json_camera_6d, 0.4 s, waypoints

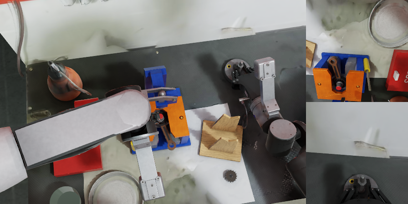R 248 -98 984, -21 -70 68, 97 -21 8, 16. L -31 49 804, 0 10 99, -97 23 -2, 56. Camera 918, 0 -36 -93
{"right": {"position": [0.248, -0.098, 0.984], "rotation": [-0.088, -0.680, -0.728, 0.974, -0.212, 0.080], "gripper": 0.016}, "left": {"position": [-0.031, 0.049, 0.804], "rotation": [0.234, 0.967, -0.100, -0.972, 0.233, -0.021], "gripper": 0.056}}

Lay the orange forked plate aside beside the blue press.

{"right": {"position": [0.248, -0.099, 0.983], "rotation": [-0.088, -0.674, -0.734, 0.974, -0.213, 0.078], "gripper": 0.030}, "left": {"position": [-0.020, 0.053, 0.826], "rotation": [0.149, 0.985, -0.087, -0.988, 0.144, -0.058], "gripper": 0.057}}
